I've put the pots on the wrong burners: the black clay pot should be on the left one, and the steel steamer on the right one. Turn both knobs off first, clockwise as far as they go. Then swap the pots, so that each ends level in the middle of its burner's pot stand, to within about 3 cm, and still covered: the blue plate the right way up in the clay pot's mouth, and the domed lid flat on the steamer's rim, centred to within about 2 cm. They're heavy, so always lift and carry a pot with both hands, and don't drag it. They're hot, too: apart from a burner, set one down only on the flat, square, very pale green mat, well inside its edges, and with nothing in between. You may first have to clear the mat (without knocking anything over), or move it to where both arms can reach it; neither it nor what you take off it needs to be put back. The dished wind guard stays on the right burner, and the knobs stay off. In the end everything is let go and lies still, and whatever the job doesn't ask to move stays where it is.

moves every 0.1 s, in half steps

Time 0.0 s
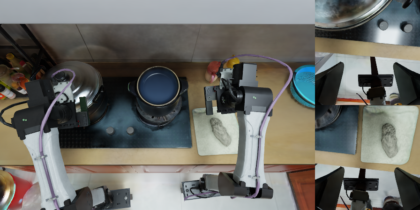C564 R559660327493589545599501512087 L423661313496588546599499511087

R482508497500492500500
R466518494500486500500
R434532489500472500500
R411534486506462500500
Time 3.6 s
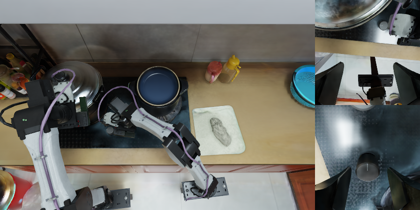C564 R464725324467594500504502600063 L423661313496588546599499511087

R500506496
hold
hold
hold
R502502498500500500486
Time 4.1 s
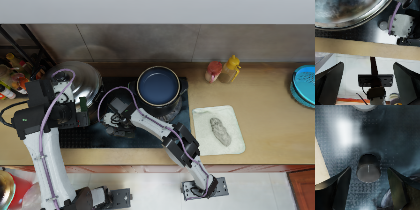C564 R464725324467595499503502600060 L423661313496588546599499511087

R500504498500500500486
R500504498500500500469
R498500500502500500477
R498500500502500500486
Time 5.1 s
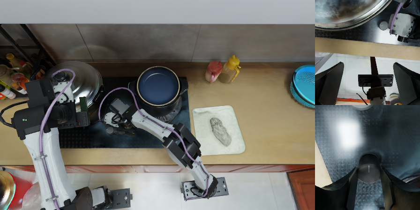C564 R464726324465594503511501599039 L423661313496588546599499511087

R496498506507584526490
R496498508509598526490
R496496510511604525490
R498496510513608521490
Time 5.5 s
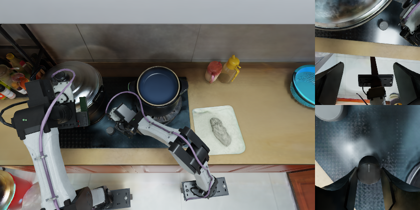C564 R464726325460589523551501586039 L423661313496588546599499511087

R500496510515612519490
R502496510517612515490
R503496512519612513490
R508496510520612511490
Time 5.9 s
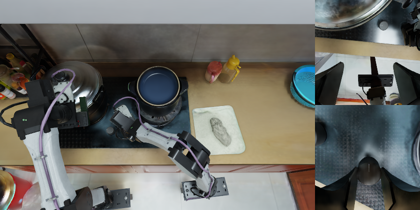C564 R464726325474585547587499550039 L423661313496588546599499511087

R508496510520612509490
R510496510518612505490
R512496509516612501490
R512496509516598501490
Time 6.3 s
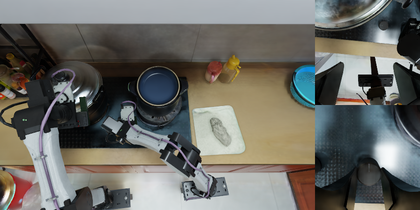C564 R465726326502582557600498500039 L423661313496588546599499511087

R512496507516584499490
R510494506516558499490
R508494504514540503490
R506492504514526503528
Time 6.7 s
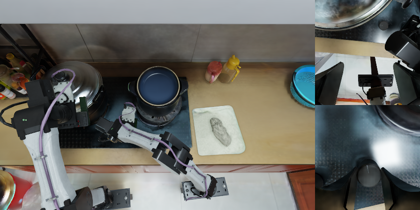C564 R465726326517580557597497476042 L423661313496588546599499511087

R504490504512520503528
R504476506510514500522
R509458512510510498500
R511442517510508498500
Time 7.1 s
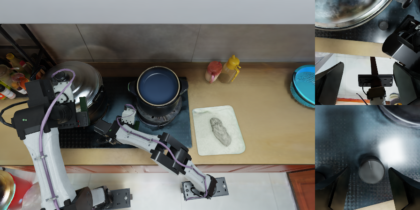C564 R464727325517581557596499472066 L423661313496588546599499511087

R513436517510508496500
R515442515510508496500
R515452515510508496500
R519464513510506494500
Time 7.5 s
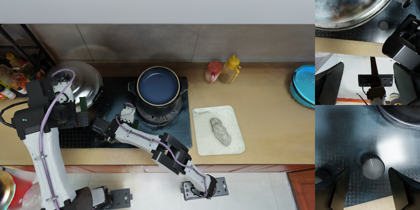C564 R464723325518581557596499472066 L423661313496588546599499511087

R517464515510506496500
R515464515510506496500
R515464515510506496500
R513466515510506498500
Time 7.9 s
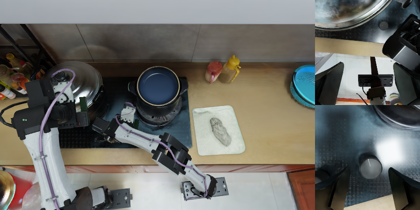C564 R464722325519580557596498471066 L423661313496588546599499511087

R511474513510504498500
R508480508506504500500
R504482506
R500484504
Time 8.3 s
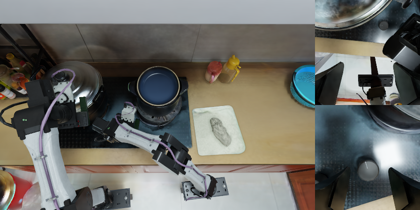C564 R466721326522578559595497469066 L423661313496588546599499511087

R498486502
R496488502
R496492500
hold
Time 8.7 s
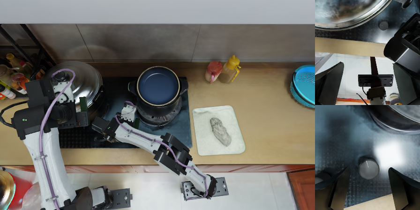C564 R465719326521577560595498469066 L423661313496588546599499511087

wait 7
R507488488502498500500
R515474477502496498500
R552462464508492496500
R584460452512488493500
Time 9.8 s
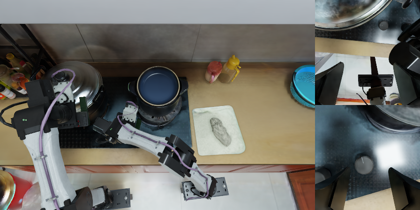C564 R470714323520577561595499470066 L423661313496588546599499511087

R614470449516482491500 L504512498506492500500
R616474463520478495500 L506526498512482503500
R623484480516474497521 L512550495522466505500
R625488492514472499521 L518554497536452512500
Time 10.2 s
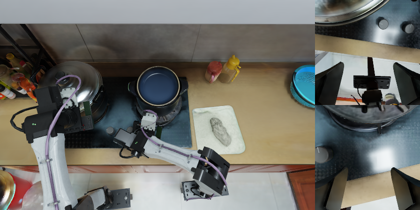C564 R493708314516573567598498479081 L426670310493589546598498518087

R624492506506472500513 L520566501549440518500
R625494516500472500500 L516572511559430523500
R619500519490468502500 L513576523561422525475
R617506517482464499500 L510574535563414527475
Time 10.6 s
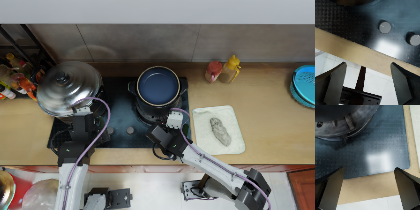C564 R519704316511572568599500484087 L434689306472579554591504540070

R617510517474458499500 L512566555559406529484
R617510515470452499500 L513564563555400528500
R617510515466446498500 L513556573551396526500
R616510511462440500500 L515560571547398526500
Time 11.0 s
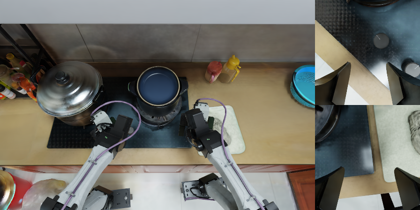C564 R546702319508581558599499489087 L442707313441567546568510573062

R614504511458436500500 L509548564543408526500
R609490521460434502500 L503530560543418524500
R609492527462432504500 L474526539533442522500
R613500523460434504500 L449528518521462519500
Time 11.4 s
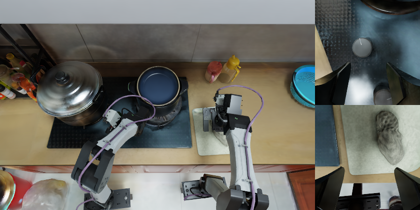C564 R570698323502592540600496504087 L446718324423557529536501593062

R599526518464440504500 L440518503511480517500
R585546516468446505500 L438518503505490516500
R548562508478458507500 L446524502499496514500
R520564509486468507500 L454526504497500514500
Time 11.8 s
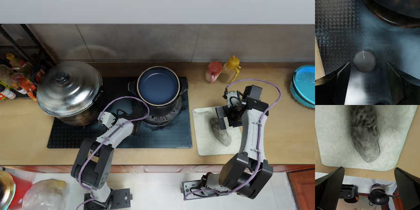C564 R586702325497597525598497522087 L439722325421555526529496596062

R500546510494476508500 L466516502495502514500
R491536512498484508500 L474508499493502516500
R490534510498488510500 L480500495493504516500
R490534510498490510500 L480498491493502516500
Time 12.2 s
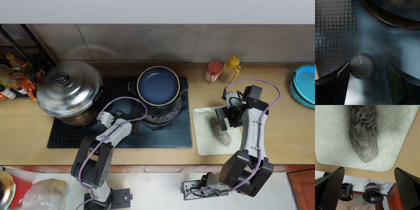C564 R586703325497597524596497527087 L438724327421555527529495596062

R490534508497492512500 L480496489491502516500
R488534507497492512500 L479496487491502516500
R490530506498494510500 L481498487491502514500
R494520506500496506500 L485498487492500510500
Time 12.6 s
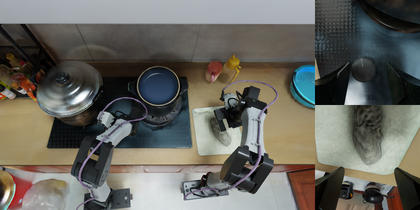C564 R585707325492597521595502530087 L436724327419552527530497595062

R500508508 L490498492494500506500
R502502506 L494498494
L498498494
L500500496
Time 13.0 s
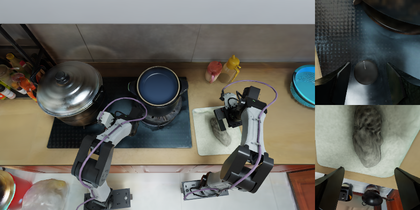C564 R585707326491597523595502531087 L435724326418550526530500595062

hold
hold
hold
hold
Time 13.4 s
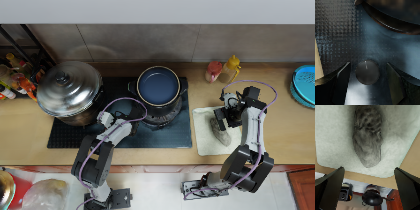C564 R585708326491597523595502531087 L435724325417550526530501595062

hold
L502502502502500498463
L502502500502498498463
L502502502502518498478
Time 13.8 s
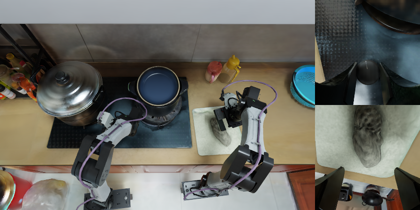C564 R585708326491597523595502531087 L435724325418550526531501595038

L504502506502538498489
L506502510502568498488
L509502512500588498488
L511500515498602498490
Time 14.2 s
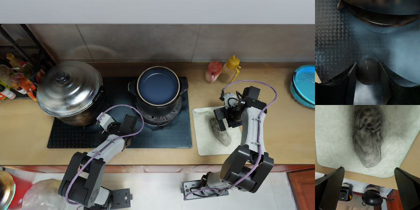C564 R585708326491597523595502531087 L436724326430550552558497581038

L513500515496610502490
L516500511496616506490
L518498509498618508490
L518498507500618508490
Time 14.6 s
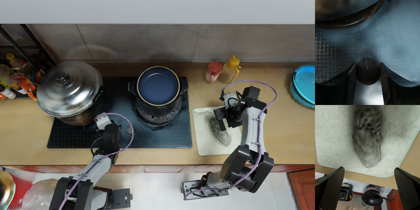C564 R585708326491597523595502531087 L437724328469552580592496539039

L520498505502618508490
L520500499504616508490
L518498497506616508490
L516498495508602506490
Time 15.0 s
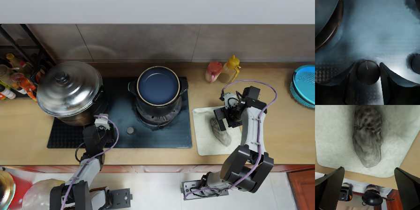C564 R585708326491597523595502531087 L440724328517552584598496483039

L514498495506588506490
L508498494506558506490
L506498494506534504490
L502496494508520506528
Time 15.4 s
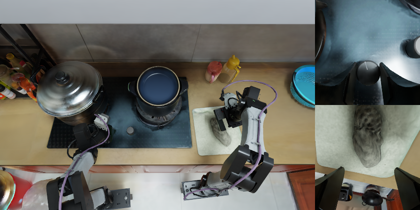C564 R585708326491597523595502531087 L441724327537552577591496459041

L498494496508514506528
L502478502508510502521
L510456510512512501500
L509438516516510501500
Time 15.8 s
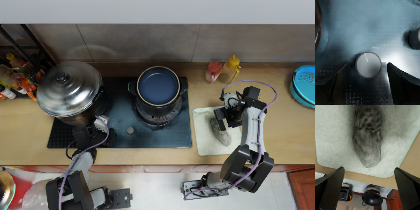C564 R585708326491597523595502531087 L440727324538557573591495458065

L507424518518510501500
L507428522520510501500
L505436526522510501500
L507448524520510501500
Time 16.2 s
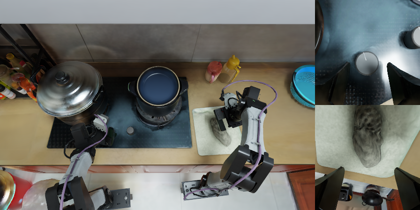C564 R585708326491597523595502531087 L440724324538558572590494458065

L507450524522510501500
L505448528524510501500
L505446530524508501500
L505450528524508501500
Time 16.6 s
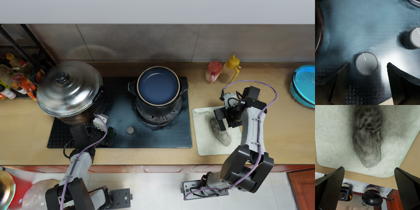C564 R585708326491597523595502531087 L440722325539556573590495457065

L505460524520508501500
L503476516514506501500
L502488510508504500500
L500494504
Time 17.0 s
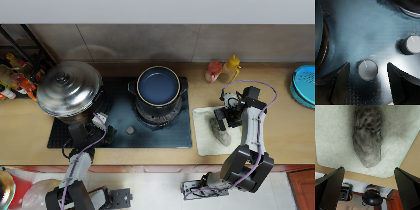C564 R585708326491597523595502531087 L441718327541551576588498453065

hold
hold
hold
hold
R498516498
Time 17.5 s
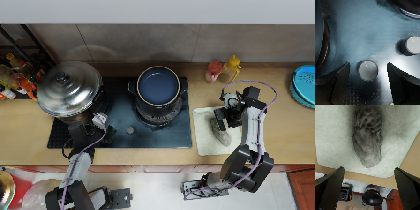C564 R585708326491597522595502531087 L441717327541550576588499453065

R498534496
R498554498
R502560506
R505564516508500496500
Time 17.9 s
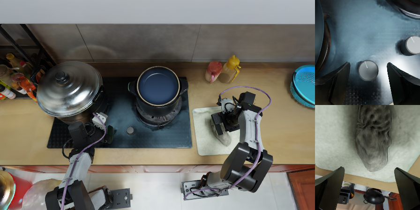C564 R583717322489598519595505530087 L441717327541550576588499453065

R505564522508500496500
R507552526510500496500
R507542530510500496500
R505530530510500496500
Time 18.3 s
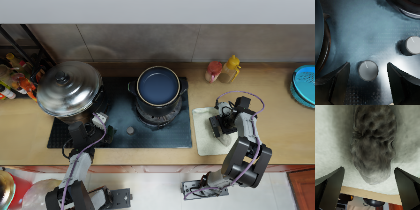C564 R584726323489598519595505530087 L441717327541550576588499453065

R503526528510500496500
R503516522508502496500
R501506518506502496500
R499500516506500498460
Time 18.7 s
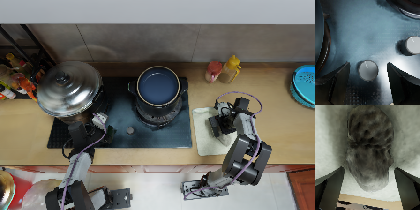C564 R584729324490597521595503530079 L441717327541550576588499453065

R497498512504500498460
R498498510504500498460
R498502508502500500463
R496502508502500500464
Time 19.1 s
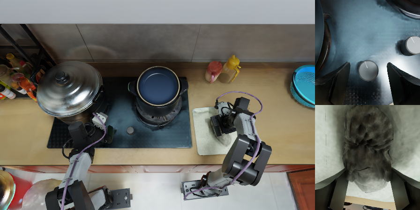C564 R585729325491597522595502530068 L441717327541550576588499453065

R496502508502500500464
R496490508
R496480508
R498456510
R498432510
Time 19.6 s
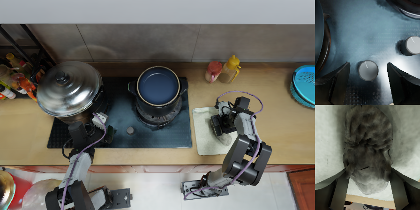C564 R585727325491597521596503529067 L441717327541550576588499453065

R498410510504498498465
R496394508504498498465
R494398504504498498465
R492410500504498498467
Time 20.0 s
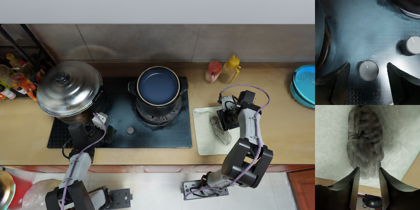C564 R586717327491597523596502529032 L441717327541550576588499453065

R490438494
R490458494
R492466498
R494466504
